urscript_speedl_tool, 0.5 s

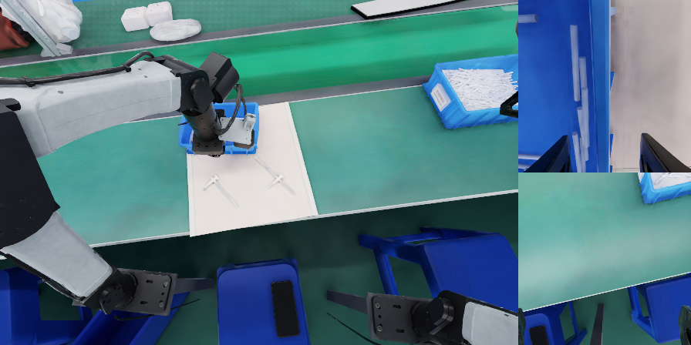R 368 256 200, 3 89 45, 100 1 -10, 98. L -131 502 307, -2 99 14, -2 14 -99, 45. Camera 556, -4 91 42, 100 5 0

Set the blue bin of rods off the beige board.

speedl(in_tool([0.000, 0.000, 0.000, 0.00, 0.00, 0.00]), a=5) # right
rq_move(0) # right
speedl(in_tool([0.001, 0.001, 0.023, 0.00, 0.00, 0.00]), a=5) # left
rq_move(139) # left
